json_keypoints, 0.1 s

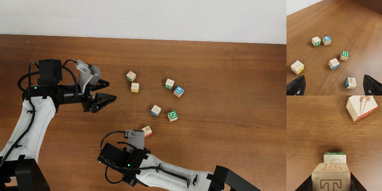R 210 57 68, 43 1 -90, 2 -100 0, 31. L 370 147 225, 33 -85 -41, -85 -45 26, 68. Camera 37 26 906, 43 1 -90, 5 -100 1
{"right": {"points": [158.5, 56.0, 176.1, 209.7, 82.6, 67.8, 210.7, 31.3, 67.8]}, "left": {"points": [330.7, 249.3, 274.6, 332.6, 127.1, 237.1, 407.4, 167.1, 213.8]}}

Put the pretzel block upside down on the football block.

{"right": {"points": [162.9, 55.1, 164.4, 214.4, 74.0, 55.9, 215.6, 35.9, 56.5]}, "left": {"points": [330.6, 249.3, 274.9, 332.7, 127.2, 237.3, 407.4, 167.2, 214.0]}}
